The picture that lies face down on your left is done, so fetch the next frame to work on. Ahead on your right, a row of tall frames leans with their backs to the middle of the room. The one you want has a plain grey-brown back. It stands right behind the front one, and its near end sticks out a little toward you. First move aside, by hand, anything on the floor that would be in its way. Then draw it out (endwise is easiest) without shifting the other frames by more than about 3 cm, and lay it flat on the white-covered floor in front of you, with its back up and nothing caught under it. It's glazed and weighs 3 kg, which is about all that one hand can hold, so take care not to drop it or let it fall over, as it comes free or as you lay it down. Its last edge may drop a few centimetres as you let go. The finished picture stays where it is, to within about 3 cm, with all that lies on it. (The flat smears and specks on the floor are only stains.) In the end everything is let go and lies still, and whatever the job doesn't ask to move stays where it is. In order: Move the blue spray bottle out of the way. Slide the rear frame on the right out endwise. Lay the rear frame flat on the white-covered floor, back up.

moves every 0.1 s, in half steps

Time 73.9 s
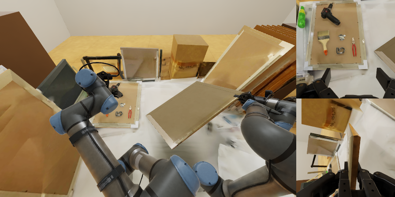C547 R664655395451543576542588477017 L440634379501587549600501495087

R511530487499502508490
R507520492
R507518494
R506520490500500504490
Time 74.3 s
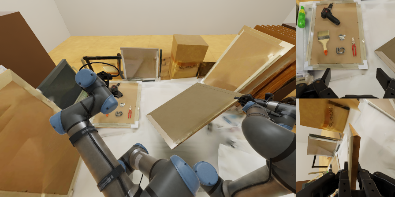C547 R666658394451542576540589477017 L440634379501587549600501495087

R510530487500502506490
R510532485499502508490
R510530487501502509490
R510530487501502509490
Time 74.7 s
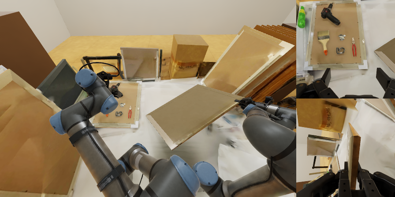C547 R668663391451541577537590476017 L440634379501587549600501495087

R510530487502504507490
R510530487500502506490
R508530486500502506490
R508530486499502508490
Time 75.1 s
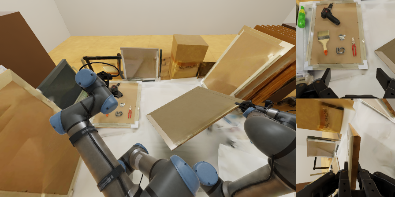C547 R670669388451540578534591474017 L440634379501587549600501495087

R508530486501504509490
R508530486501502509490
R508530486502502507490
R506528485500502506490
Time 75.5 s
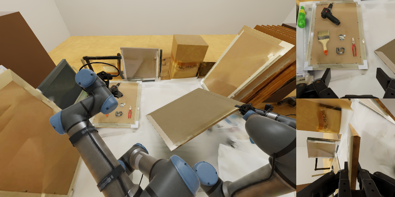C547 R671674386451538578530592474017 L440634379501587549600501495087

R508530484500504506490
R508530486500502506490
R508532486502502507490
R506530485502502507490
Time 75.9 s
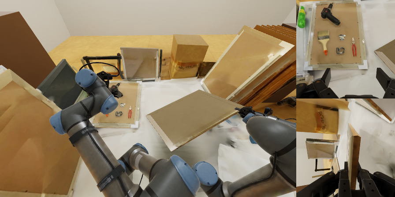C547 R673679383452538579527592473017 L440634379501587549600501495087

R504530484499504508490
R504530484499502508490
R506530485499502508490
R506532485502502507490
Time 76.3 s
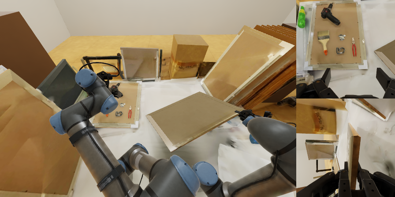C547 R674685380452537579524593472017 L440634379501587549600501495087

R506530485502504507490
R503524488502502507490
R503524488500502506490
R502522490500502506490
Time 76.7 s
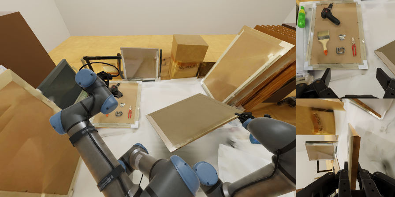C547 R675689378452535580521593471017 L440634379501587549600501495087

R504526489500502506490
R503524488500502506490
R503522488502502507490
R502518490502502507490
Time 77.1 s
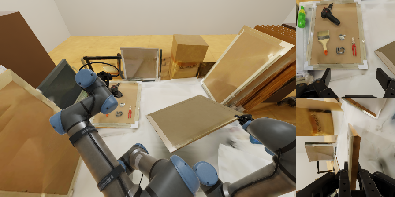C547 R675693376452535581519594470017 L440634379501587549600501495087

R503518493502502505490
R500514494
R500514494500502504490
R500512496
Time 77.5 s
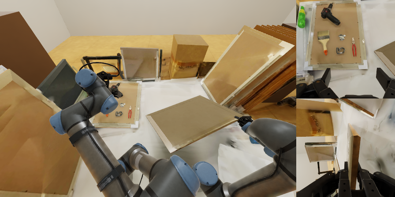C547 R676695375452534581518594471017 L440634379501587549600501495087

R500512496
R500512496
R500510496
R500510496500500504490
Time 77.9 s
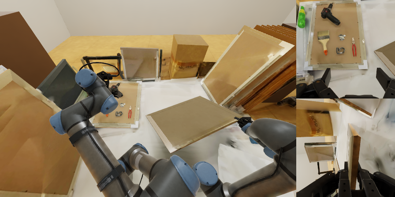C547 R676697374452534581517594470017 L440634379501587549600501495087

R500508496
R500510496
R501508498500502504490
R501506498
